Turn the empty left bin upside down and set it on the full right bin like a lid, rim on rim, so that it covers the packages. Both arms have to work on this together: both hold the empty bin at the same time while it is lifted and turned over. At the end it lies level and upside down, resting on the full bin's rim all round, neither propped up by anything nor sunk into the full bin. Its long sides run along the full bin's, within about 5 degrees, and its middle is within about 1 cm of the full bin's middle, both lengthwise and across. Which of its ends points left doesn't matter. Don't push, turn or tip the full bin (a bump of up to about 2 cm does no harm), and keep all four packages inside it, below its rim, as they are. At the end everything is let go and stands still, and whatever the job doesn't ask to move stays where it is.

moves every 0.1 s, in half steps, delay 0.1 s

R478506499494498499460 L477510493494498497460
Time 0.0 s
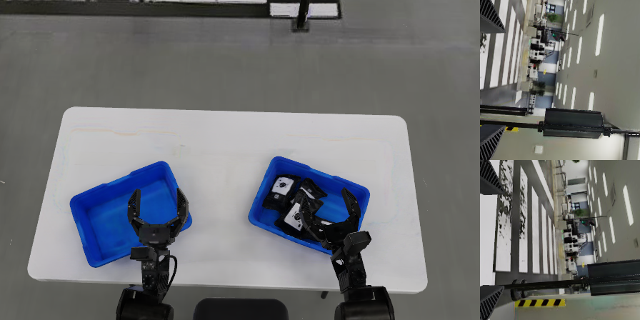C565 R556771359478502598597510522104e573772211 L450763359499476597599488498103e436774213

R456514500486496498460 L454518484488498497460
R437514500482494496460e538496517 L436524478486496498460e431476473
R436512500482494496461e545496526 L432526477484496498462e414470475
R432512498484492496478 L440526478484498498478
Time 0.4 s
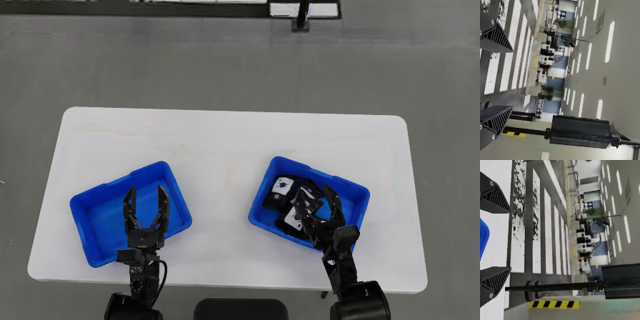C565 R548775359477513596597510522063e575772213 L440767356497484599599485501063e429771210

R432514499484494498487 L438526478484496496487
R432514499482494496495 L434528478482494496495e444466477
R434512500482494498500e510510552 L436528478484496496500e440462478
R433510502482494498500e509512560 L440528478484498498500
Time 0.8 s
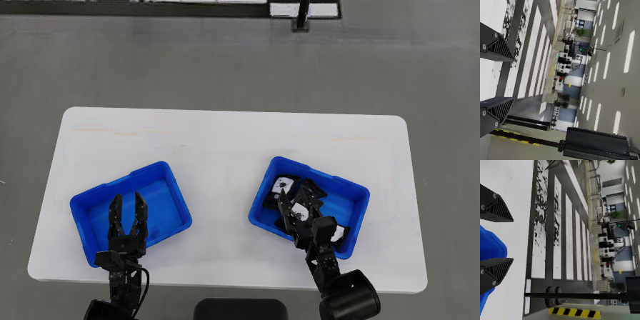C565 R535780358474527593596511524047e577774219 L427773352493496600598481506046e418765205

R433514502480492496500 L437532476480496496500
R433510502480492496500 L436528478482496496500
R435510502480492498500 L438528478482494496500
R433512504478492497500e465512574 L436534478480494496500
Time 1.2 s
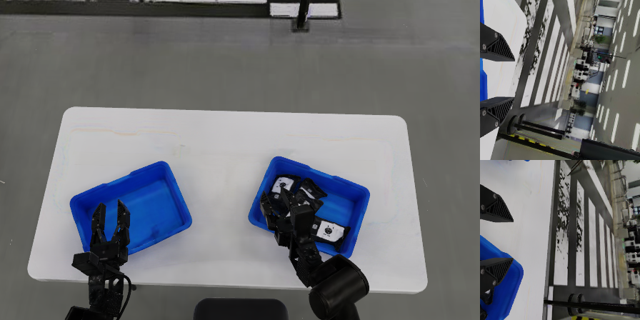C565 R523784357471542586596512526046e574776231 L415779348491509599597478511046e411759200

R437514504478494497500e464508576 L438530478480496496500
R439516504478494495500 L438532478478496495500
R435520504476492495500 L438534480478494495500
R439516502478492497500 L444530483482494498500
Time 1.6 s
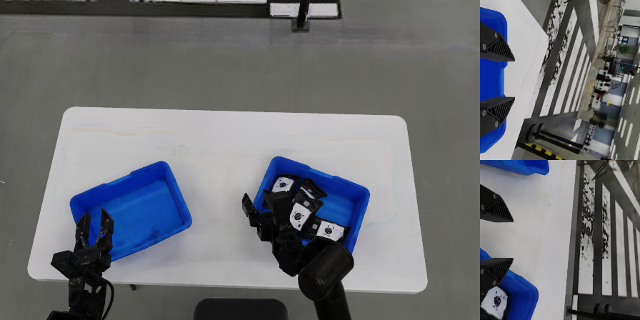C565 R511789357469557576595514528046e565778245 L403786343488524596595476518046e407753198

R443516505476494497500e460488576 L444532481480494496500
R441522503472494495500e495480590 L440540478474494495500
R459520507478494495500 L450530484480496498500
R457524507478492495500 L451530486480494496500
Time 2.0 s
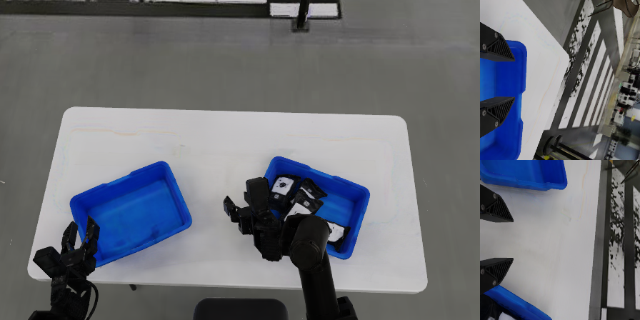C565 R499793357467570563594517530046e557776260 L393793340486539591594475525046e402749198

R447528501472492495500 L450542484477492493500
R459520503478494495500e510470568 L461528489482496498500
R467518504480494496500e505470559 L471520492484496496500
R471524502479494493500 L477518493483496494500
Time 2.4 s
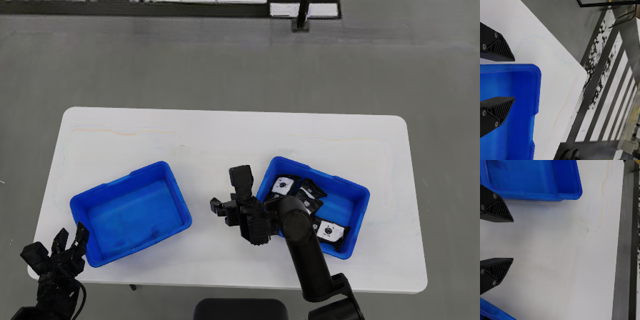C565 R490798356466581549593520531046e556771273 L385800337485552584592475532046e397746200

R467520504481494494500 L476516495482496496500
R477510503488496497500 L484508498490496499500
R486510502488498497500 L492502501492498499500
R484512500488498497500e516472536 L498502500490498497500
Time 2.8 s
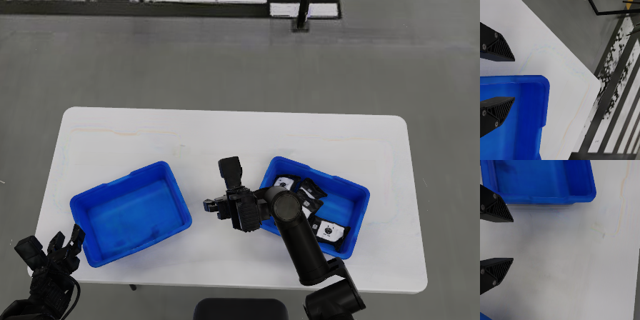C565 R485802356467587538592521532046e555766282 L382803335484561578590476537046e393745203

R486510502490498497500e520472537 L496496503492498499500
R494510503493496495500 L496496503492498499500
R492510501490496497500 L498498502492498499500
R488508500490498499500 L498498504494498499500
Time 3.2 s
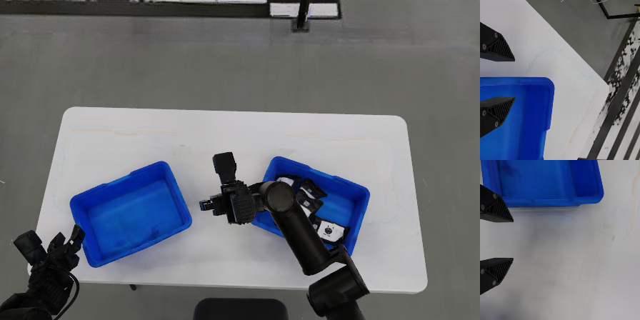C565 R482804356468590530592522532046e557761288 L382804335484566573589477540046e391744206

R488508500490498499500e512470532 L498498502494498497500
R492506499e527472528 L498498502
R507504505 L496498501
hold
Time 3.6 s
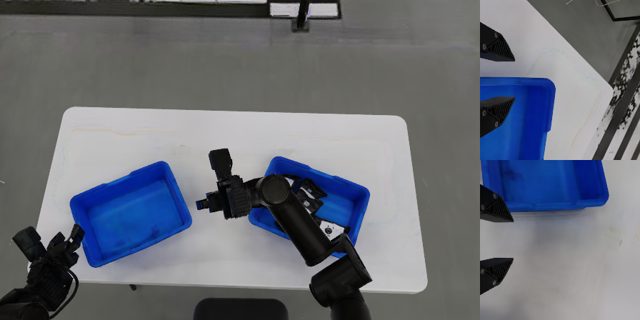C565 R480805356468591525592523531046e558757292 L382803336485569571588477541046e389744207

hold
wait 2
L504522513
L511548524
L517566526
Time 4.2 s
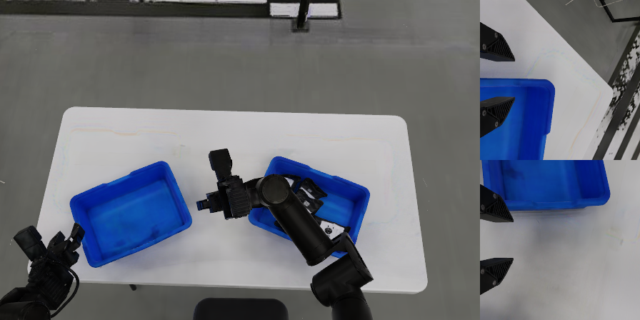C565 R480805356469592525592523532046e559756293 L381806337484569571588478542046e390745209

Re526482515 L515570526
Re532476518 L509560521
R508502503 L508550517
L505526511498500500460
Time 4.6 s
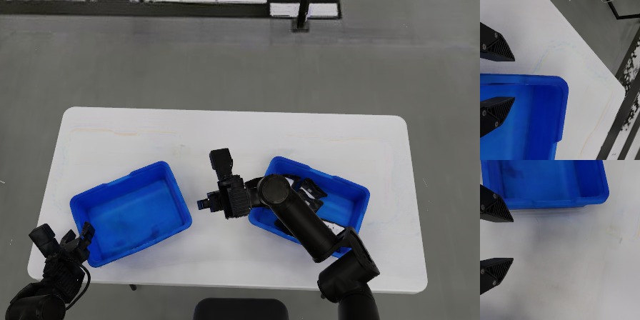C565 R481805357469592525592522532046e562754294 L384819342484569571588478541046e391750214

L504510502498500500460
L502500502500502500463
L500500500500500500482
L500500500500500500487
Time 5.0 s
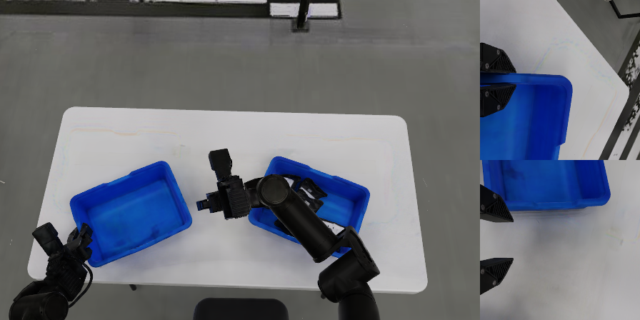C565 R480805356469592525592523532046e562754295 L384821343485569571588478541014e391751216

L500500500500500500486
L500500500500500500486
L517496494500502502490
L532492490500504504490
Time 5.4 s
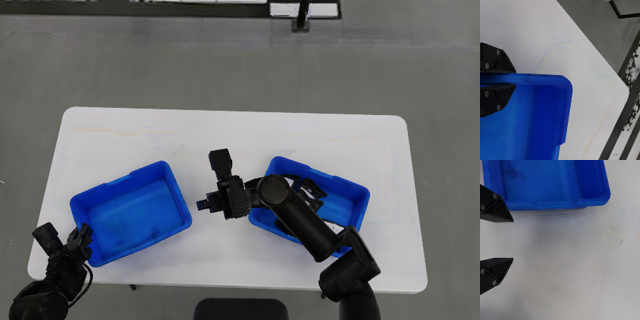C565 R480805356469592525592523532046e563753295 L384820343484569571588478541014e391751216

Re520480515 L557496483500508502490
Re524476517 L571502479498510500490
R506502503 L559504481498508498490
R492522499 L559506483500508496490
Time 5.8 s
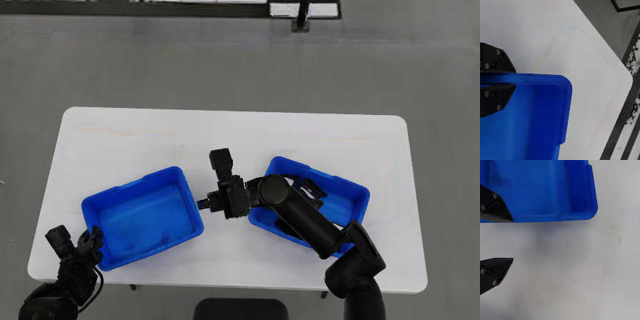C565 R481805356469592525592522532046e565751296 L394819340487569571591479537014e392751213

R488542500 L563510482500508496490
R492542499500500498500 L559510483500508496490
R490540501e505486511 L529504492
R487538504e504482515 L508502497
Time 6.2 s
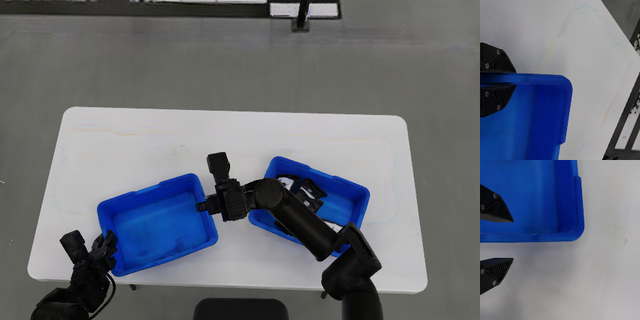C565 R478811357469592526592522532046e563752296 L404821337491569572592478533014e394752211

R497538508
R499532508
R498518504
R499514506
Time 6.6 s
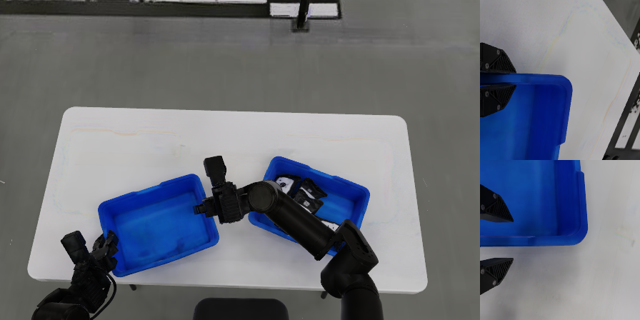C565 R476818357469592525592522533046e562751297 L405821337492569572592478532014e394752211

R499516506e507484511
R497516506e506482513
R501516506
R503516508
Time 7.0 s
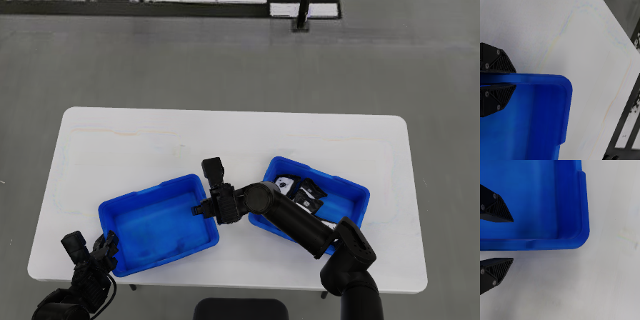C565 R475820357469592525592522533046e561750298 L405821337492569572592477532014e394752211

R501516508
R501510506
R505504507500500500460
R505502507500500502460e511486509
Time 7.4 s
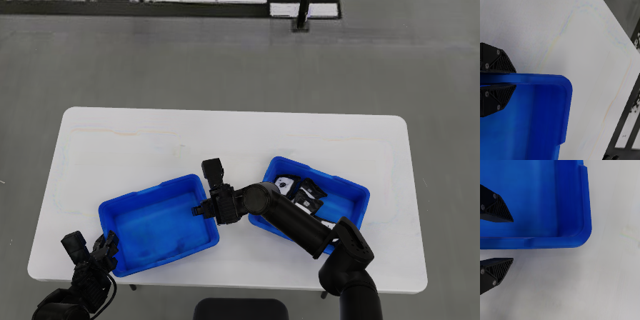C565 R475823358469592525592522533042e560749298 L405821337492569572592477532014e394752211

R505502507502502500463
R505502505502502500482
R501500504502500502487
R502500502500500502487
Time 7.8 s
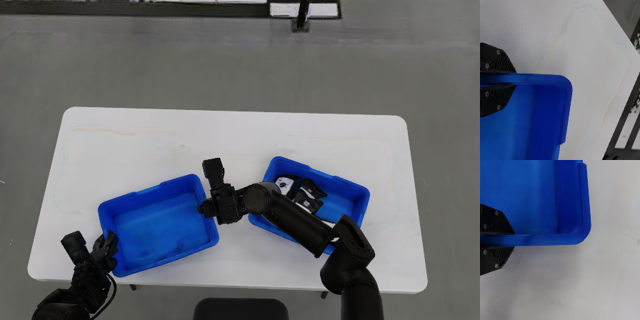C565 R475823358469592525592522533014e561749299 L404821337491569572592478532014e394752211

R502500502500502500487
hold
hold
hold
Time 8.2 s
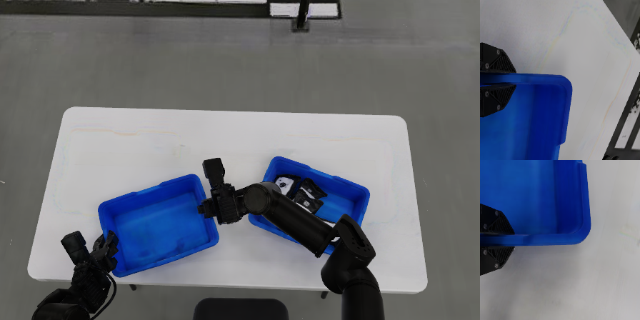C565 R475823358469592525592522532014e561748299 L405821337491569572592478532014e394752211

hold
R502484502 L500484500500500500508
R502468502 L498470500
R501438508508500503490 L497438506508500503500
R499418512513500506490 L497416512513502506500
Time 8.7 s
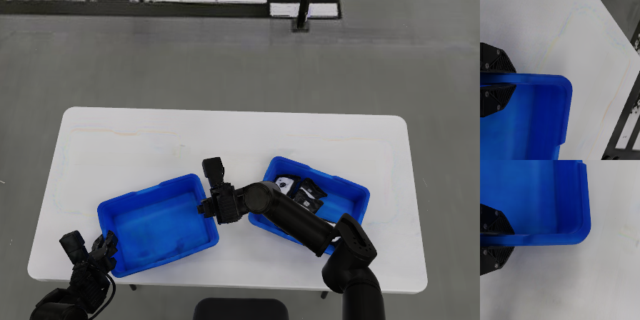C565 R475819358470592526592521532014e563748299 L405817337491569572592478533014e394751210

R498418516525500511490 L498418516516504502500
R498428520535502512490 L498426518516508498500
R500434516536504515490 L502434518513512496500
R500434516534504514490e551510478 L501436520509514493500
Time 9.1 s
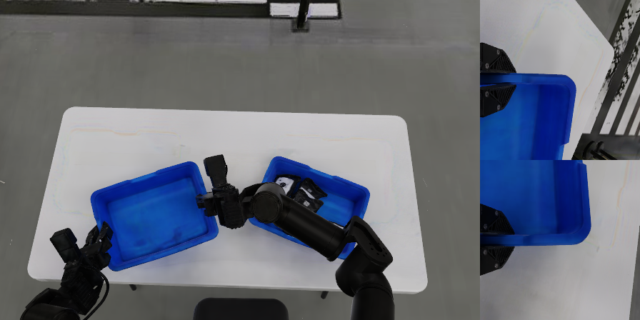C565 R475804361464583543591520536014e571749297 L405802339495561579593474526014e392747207

R504434517534502514490e547506478 L507438525504516497500
R506434517537502513490 L505442527502516502500
R510434515535504512490 L508442531503514504500
R512434516535504510490 L508442533503514504500
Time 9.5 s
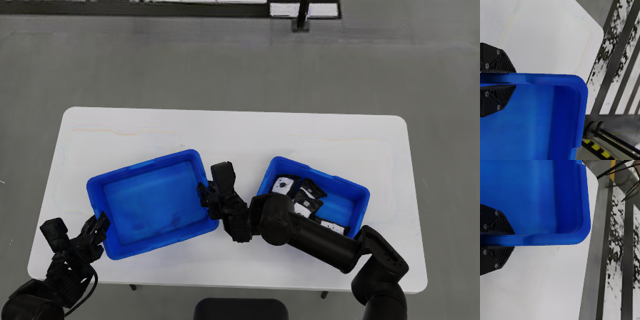C565 R477791366460566564591518538014e580751292 L407791344505559580595471515014e386742210

R514432514537504509490 L512446534503514504500
R514432514537504509490 L514446536503514504500
R517434512535502506490 L515450538504514502500
R519434512536502504490 L517452538504514502500
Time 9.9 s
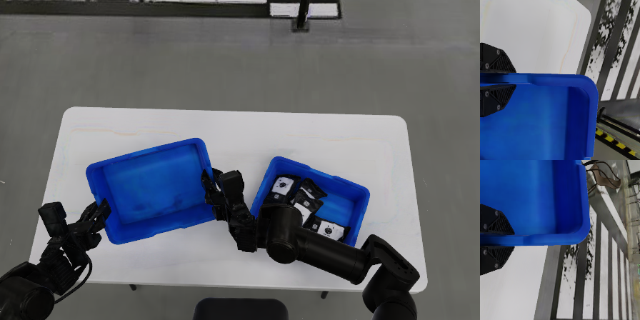C565 R481777370460544581591512539014e585753287 L411781350512558580596473504014e381738218

R521434513536502502490 L519454539506514503500
R521434513536502502490e519508480 L521454539505514505500
R523434511538502503490e517508478 L523456539504512502500
R525436511536502502490 L526458537504512502500
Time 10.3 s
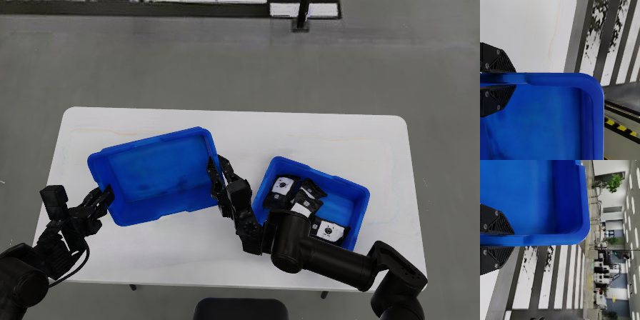C565 R486763374462520591592502538014e590753284 L415772357520556580597475494014e376734227

R525438509536502501490 L528462538504512502500
R527436509538500499490 L528462538504512502500
R527440507536500499490 L530464536503512504500
R527442507536500499490 L530464534503510504500
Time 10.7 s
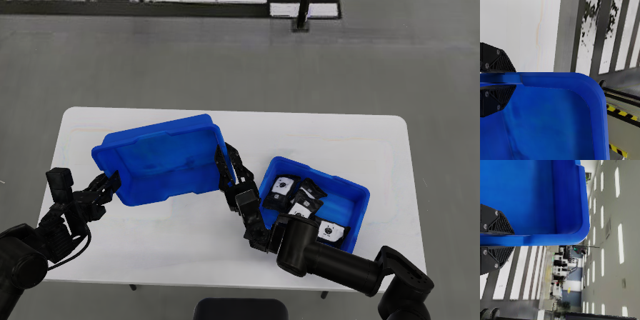C565 R492750377464494593593491535014e593753282 L421765364526555579596476485014e372727236

R527442507538498499490 L528464534501504504500
R528444505538498499490 L528466532501500504500
R528448503537498497490e505504491 L529468530501498504500
R528450503537498497490e503504494 L529470528501496504500
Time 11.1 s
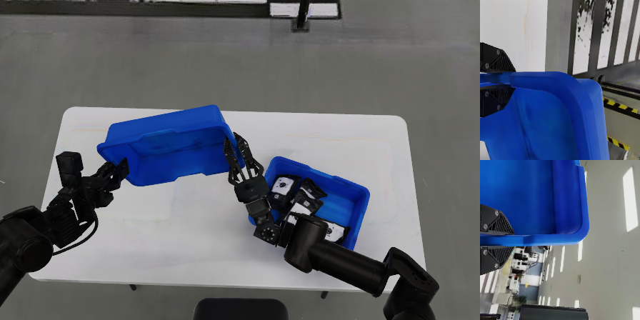C565 R498737378464469588593481531014e595752280 L428759370527555579596479483014e370718246

R532454502536498499490 L531466528512498503500
R530454502538498499490 L531464528522498503500
R528458500538496499490 L530466522530496500490
R529462498538496499490 L530466520534496500490
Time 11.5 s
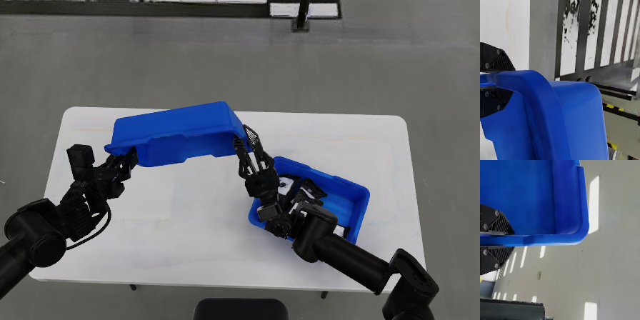C565 R504728378463447576592472526014e595753280 L434752376524547585597482482014e370709252

R527470495521496495509 L529470514536496501490
R525476495503496488500 L527470509536496502490
R525482491498496488500 L526472505536496504490
R526486489500498488500 L524472503535496506490
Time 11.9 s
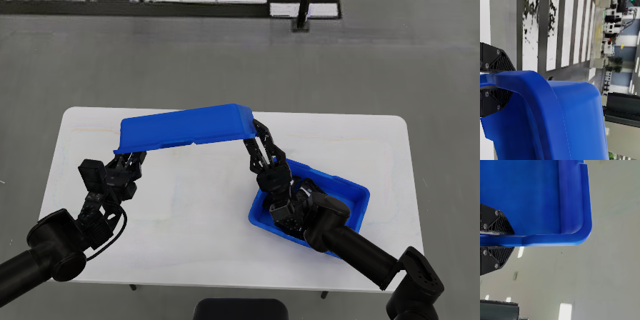C565 R509722377459440569591465524014e597750281 L439745379521522595598488481014e371704259

R526494489499504492500 L522478501535496506490
R526498489498508498500 L522478499535496506490
R525506491498510502500e513506479 L520482499535494508490
R523510491500510500500e509510479 L518482498535494510490
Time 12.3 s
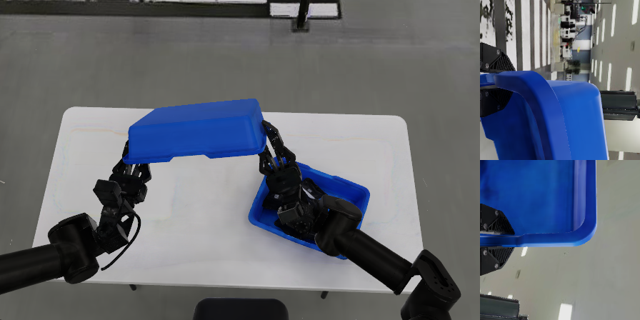C565 R515721376459442571590462521014e603747277 L444738378517497599599499483014e376700274

R523512491500508502500 L516482500535496510490
R521512491500508504500 L514478500535496510490
R519514492498510504500 L512478498535496508490
R517514492498510504500 L510478497537498509490
